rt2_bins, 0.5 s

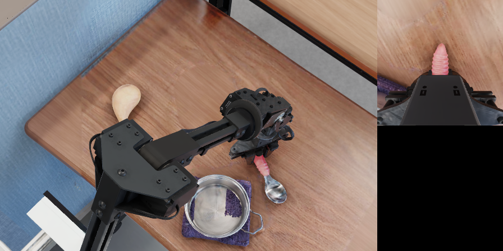R 358 -15 24, -2 1 -100, 92 -40 -3, 20. Camera 45 -156 855, 30 28 -91, 68 -74 0

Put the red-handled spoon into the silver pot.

0 101 121 171 103 137 131 255
